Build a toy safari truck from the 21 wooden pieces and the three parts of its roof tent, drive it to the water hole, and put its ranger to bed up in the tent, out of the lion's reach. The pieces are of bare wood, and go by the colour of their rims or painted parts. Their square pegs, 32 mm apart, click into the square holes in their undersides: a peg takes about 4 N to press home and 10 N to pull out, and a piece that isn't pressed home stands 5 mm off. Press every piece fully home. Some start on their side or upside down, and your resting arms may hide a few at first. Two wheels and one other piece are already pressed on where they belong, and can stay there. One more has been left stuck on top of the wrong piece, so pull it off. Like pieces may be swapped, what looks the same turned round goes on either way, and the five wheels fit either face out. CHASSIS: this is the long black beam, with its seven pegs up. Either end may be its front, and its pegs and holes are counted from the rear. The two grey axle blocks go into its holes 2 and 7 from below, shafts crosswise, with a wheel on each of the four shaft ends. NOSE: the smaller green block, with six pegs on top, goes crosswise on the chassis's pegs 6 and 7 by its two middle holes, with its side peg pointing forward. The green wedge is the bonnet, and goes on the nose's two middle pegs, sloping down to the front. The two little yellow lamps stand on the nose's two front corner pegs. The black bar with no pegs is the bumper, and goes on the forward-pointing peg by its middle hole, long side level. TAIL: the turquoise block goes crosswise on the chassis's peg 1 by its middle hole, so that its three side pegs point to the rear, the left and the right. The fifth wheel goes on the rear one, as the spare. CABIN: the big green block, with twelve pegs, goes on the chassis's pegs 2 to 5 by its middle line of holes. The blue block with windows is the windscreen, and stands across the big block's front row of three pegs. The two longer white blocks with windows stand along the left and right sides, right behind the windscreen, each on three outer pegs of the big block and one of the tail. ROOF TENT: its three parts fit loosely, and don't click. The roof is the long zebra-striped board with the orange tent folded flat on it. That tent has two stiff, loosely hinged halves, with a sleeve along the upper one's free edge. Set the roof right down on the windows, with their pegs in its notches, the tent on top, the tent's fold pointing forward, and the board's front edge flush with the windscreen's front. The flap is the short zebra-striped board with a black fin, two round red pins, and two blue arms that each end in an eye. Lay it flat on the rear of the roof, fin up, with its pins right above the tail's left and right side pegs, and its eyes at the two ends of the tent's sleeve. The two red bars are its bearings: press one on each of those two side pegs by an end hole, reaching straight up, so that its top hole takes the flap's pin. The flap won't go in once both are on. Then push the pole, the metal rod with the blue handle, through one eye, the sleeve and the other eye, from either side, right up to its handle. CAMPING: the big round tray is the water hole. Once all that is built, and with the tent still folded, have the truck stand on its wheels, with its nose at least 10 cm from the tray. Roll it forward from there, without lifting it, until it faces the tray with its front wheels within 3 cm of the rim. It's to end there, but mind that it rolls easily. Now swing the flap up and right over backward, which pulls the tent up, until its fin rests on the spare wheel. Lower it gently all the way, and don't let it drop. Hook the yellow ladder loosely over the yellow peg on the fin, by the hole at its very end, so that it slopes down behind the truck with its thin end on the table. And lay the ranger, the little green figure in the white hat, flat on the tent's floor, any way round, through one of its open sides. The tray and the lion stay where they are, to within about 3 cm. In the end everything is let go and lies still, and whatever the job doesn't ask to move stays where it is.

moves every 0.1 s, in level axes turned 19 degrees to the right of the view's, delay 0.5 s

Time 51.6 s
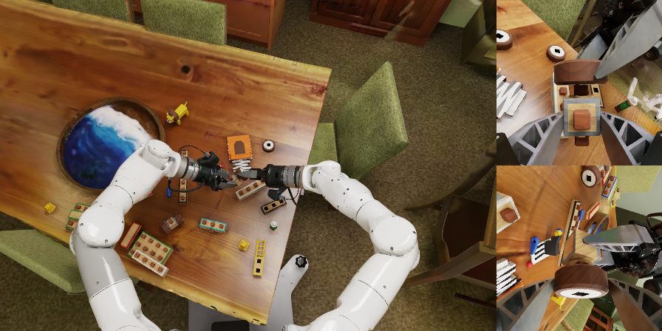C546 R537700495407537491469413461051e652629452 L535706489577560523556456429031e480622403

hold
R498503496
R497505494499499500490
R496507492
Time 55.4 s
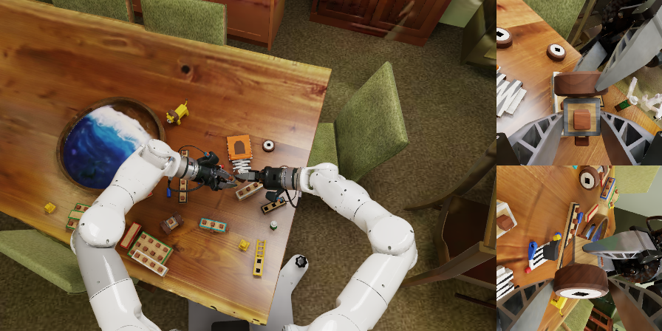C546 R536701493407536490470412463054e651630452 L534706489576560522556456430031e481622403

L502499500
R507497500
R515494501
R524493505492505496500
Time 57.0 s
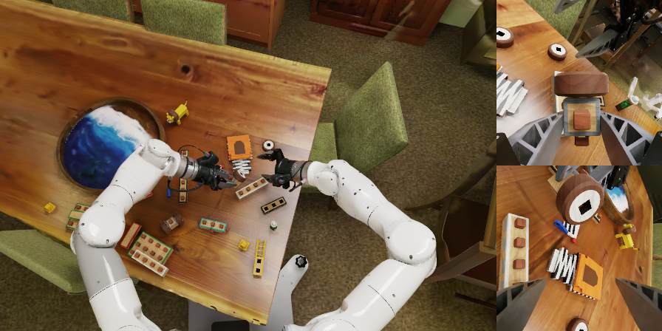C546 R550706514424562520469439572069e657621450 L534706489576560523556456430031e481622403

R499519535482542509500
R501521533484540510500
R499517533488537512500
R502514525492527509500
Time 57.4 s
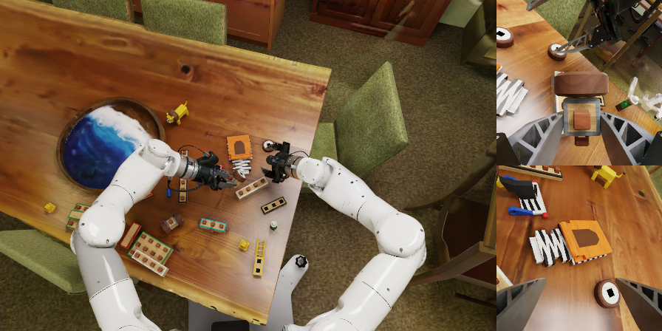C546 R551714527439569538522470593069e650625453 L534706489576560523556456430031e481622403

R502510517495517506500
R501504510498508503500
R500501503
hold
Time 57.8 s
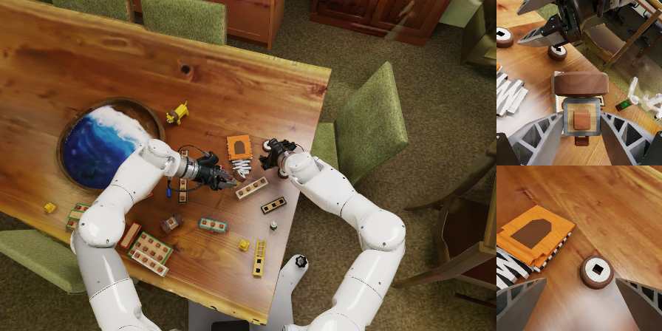C546 R551721540452571552569493572069e644632454 L534706489576560523556456430031e481622403

hold
hold
R498507503501501501500
R496514506
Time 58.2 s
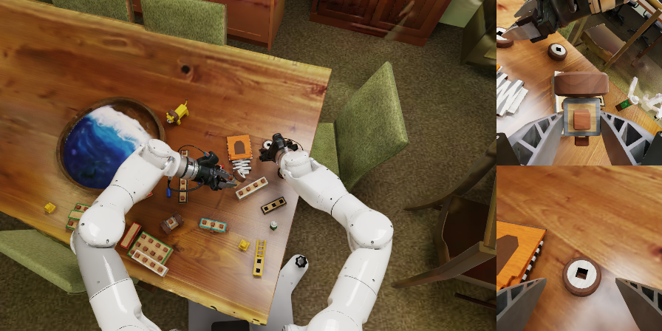C546 R551724544457571556579500562069e639638455 L534706489576560523556456430031e481622403

R495522507
R495524510
R498521508
R500515507
R501507505501501500469
R501503501500501500469
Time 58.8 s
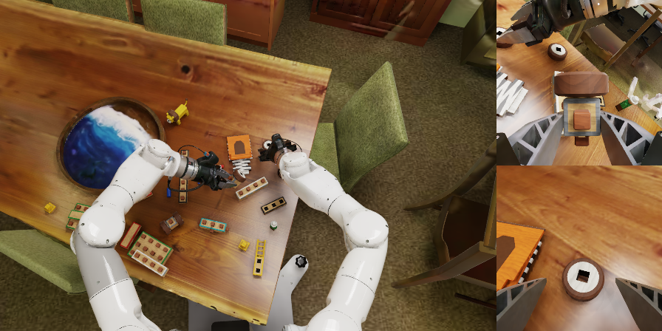C546 R549729546456570556579501561069e635641454 L534706489576560523556456430031e481622403

R501502500500500500483
R500501500500500500488
R501501500500500500488
R501501499500500500488
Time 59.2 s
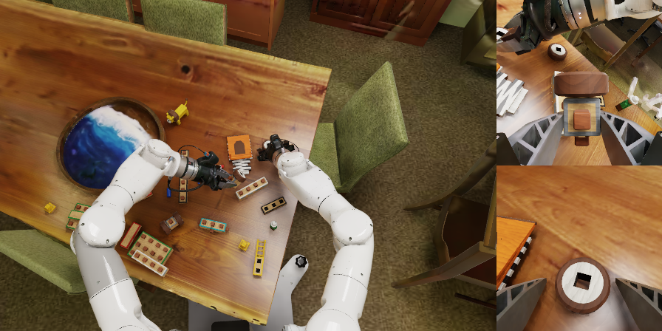C546 R548734548456570557580501561056e630644454 L534706489576560523556456430031e481622403

hold
hold
hold
hold
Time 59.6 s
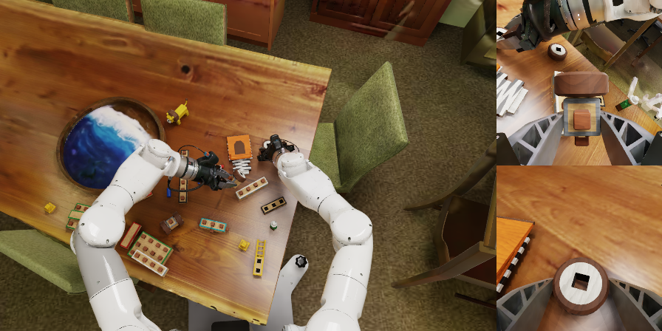C546 R548734548456570557580501560051e630644454 L534706489576560523556456430031e481622403

R500493500 L494499500498495497490
R500486500 L489498500496490495490
R497472496504491498490 L477499499491479490490
R494462490508482497490 L472496498487472485490
R489458473514472495490 L468497496485469480490
R483457458519464494490 L470495498485468476490
R479460446521464494490 L469496496484470471490
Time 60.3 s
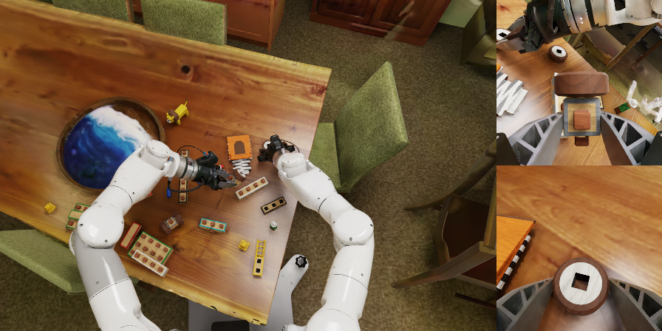C546 R549733548457570557580501560051e633642454 L532706489577558526559452435031e478623400

R480462445523466496490 L468495496485473468490
R477464442525468497490 L468497498487477469490
R479466444527470498490 L469497498489481470490
R476467442529471500490 L475497499493487479490
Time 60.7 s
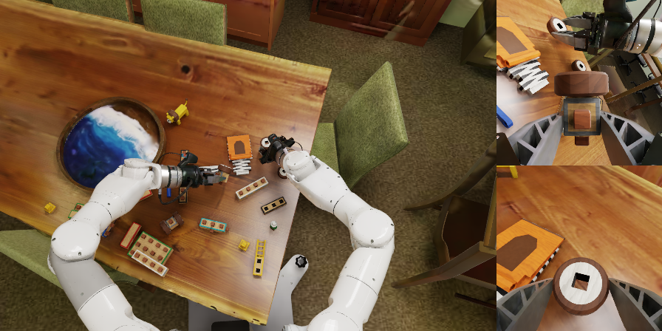C546 R545716538441563550550481584051e643632454 L520704489574544550561424477031e469627388

R477468443531473501490 L480499499496492487490
R475471442534475503490 L489497501498497493490
R475472444536477504490 L494501500
R475481450536480505490 L499499501
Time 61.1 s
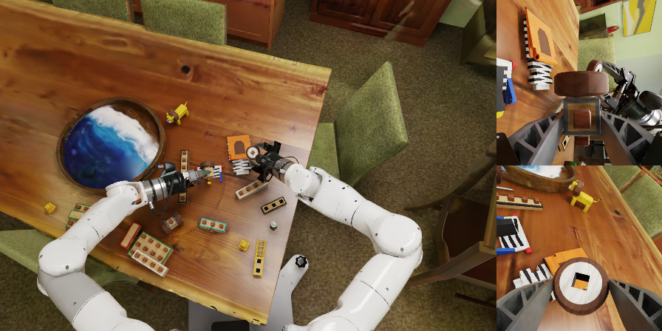C546 R536701515422550539507445583051e654624451 L509702488570521568520403510031e465633379

R474486460536484506490e481502509
R480500475525489504490e477505510
R485507489516494502490
R489509503508498501490
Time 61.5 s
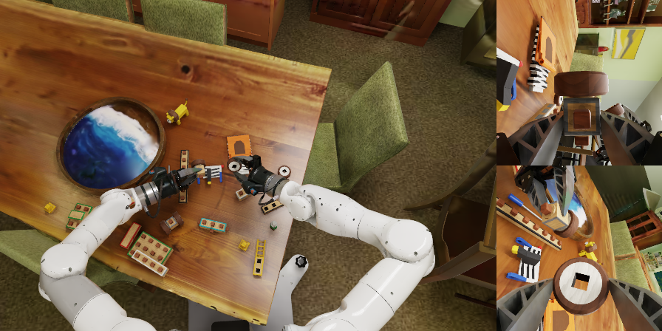C546 R526689492409530528484411543051e656622450 L504702487567516572508401515031e465637377

R489510502
R494504503
R498499501
R499497502
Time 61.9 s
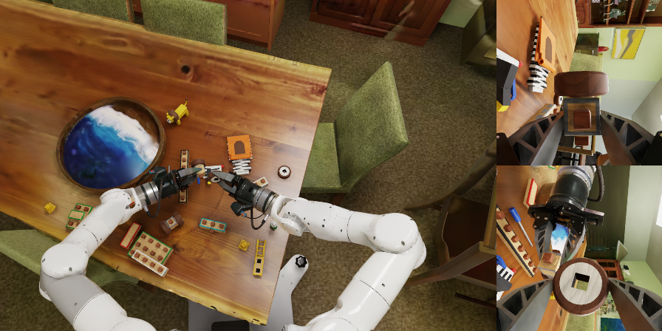C546 R518686481403513520487401502051e651624453 L504702487567516572508401515031e465637377

R499497502
R499497502
R499497502
R499498501
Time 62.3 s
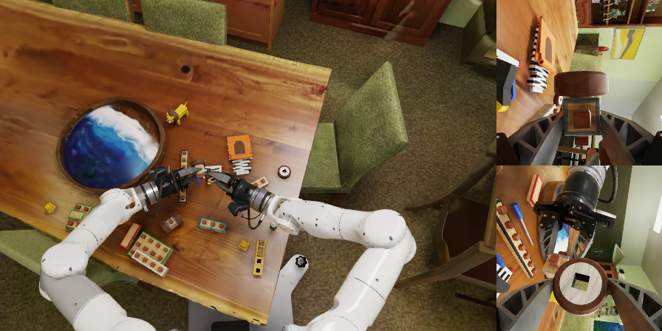C546 R515689481403513519487401501051e647626454 L504701488567516572508401515031e465637377

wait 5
R496505497
R492511494
R486521489
R483526488
R484523491499500499490
R487517498
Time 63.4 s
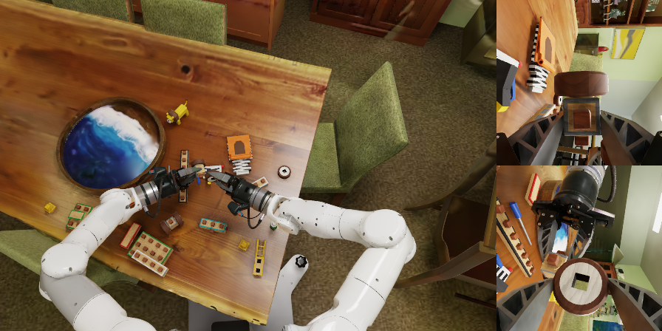C546 R515689482403513520487401500051e645627455 L504701488567516572508401515031e465637377

R493508502
R498504501
hold
hold
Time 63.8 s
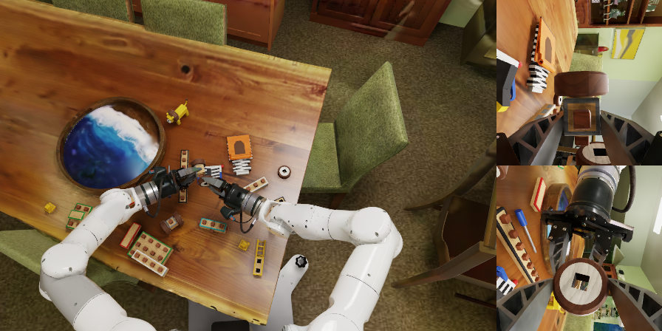C546 R507698477403513519487401501051e639632456 L504701488567516572508401515031e465637377

hold
hold
hold
hold
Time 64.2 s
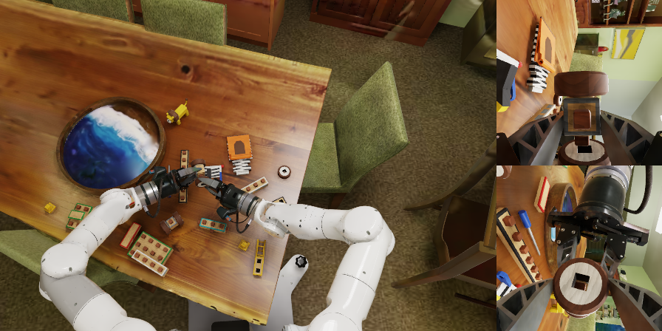C546 R506699478403513519486401501051e637634456 L504701488567516572508401515031e465637377

hold
R500501501499501501490
R499501503
R498501503
R498500503
R498500502
R498500502
R499500502
R500500502
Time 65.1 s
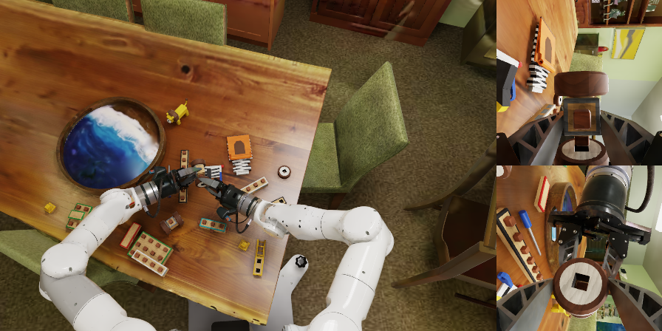C546 R506700479403513520487401501051e636635456 L504701488567516572508401515031e465637377

R500500502
R500501503
R499500502
R499499502
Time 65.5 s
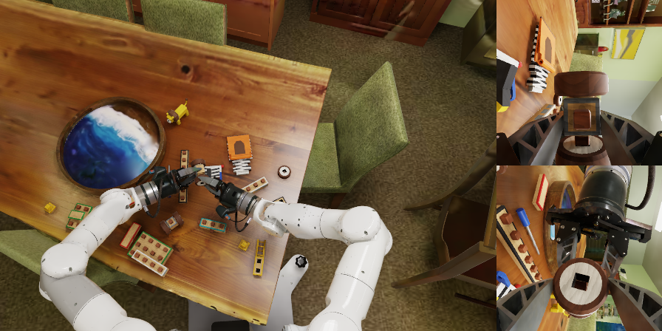C546 R505700479403513520487401501051e635635456 L504701488567516572508401515031e465637377

R499499502
R500498503
R500498503
R500499502
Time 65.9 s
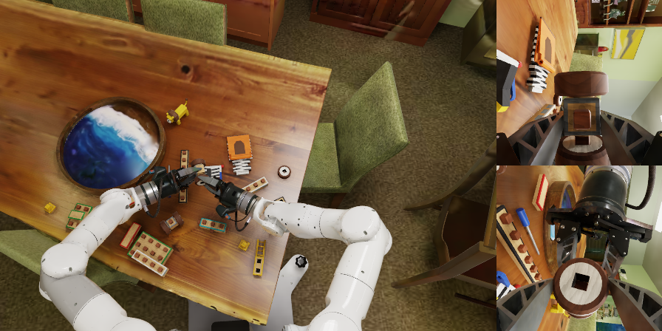C546 R505700479403513520487401502051e635635456 L504701488567516572508401515031e465636377

R500499502
R500499502
R500499502
R500499502
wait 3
R498499504
R496498507
R496498507501500501490
R496497508
R496496510
R496496510502501501490 L501501499
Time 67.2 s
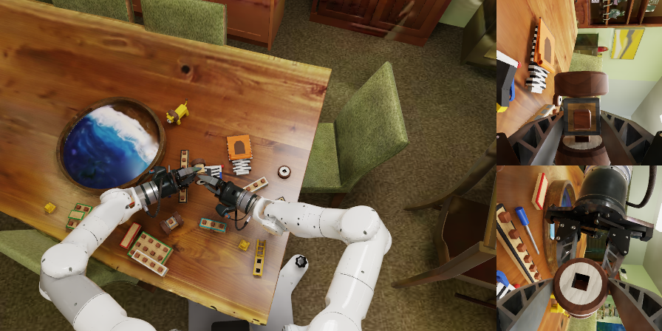C546 R504700480403513520487401502051e635635456 L504701488567516572508401515031e465636377

R498496509 L503502498
R500497507 L505502497
R500497507 L505502497
R500497507 L505502496
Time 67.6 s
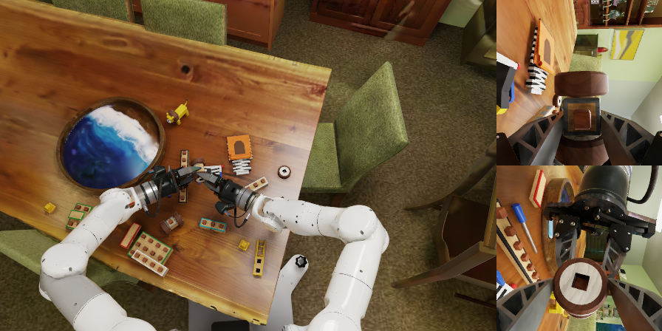C546 R503699482403512519488401502051e633635456 L503701488566516573508401514031e465636377

R501497507 L506503496
R501497507 L506503496
R501497507 L506503497
R501497507 L506503497
R500499504500501500490 L503501498500500500490
R500500500 L499500500
R502501497
R504503495
R503503495
R501502496
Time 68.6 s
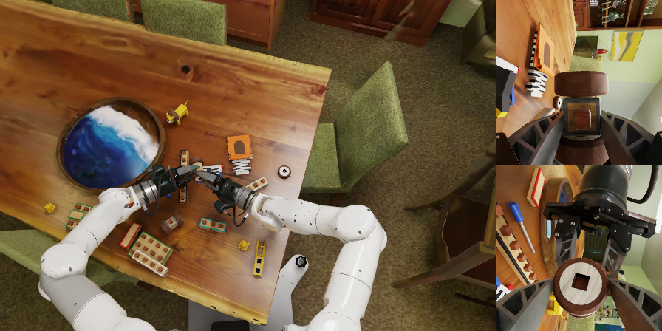C546 R502699482403512519488401501051e633636456 L502701489566516574508401514031e465636377

R501502497 L498500501
R501502497 L498500501
R501502496 L498500501
R501502496 L498500501
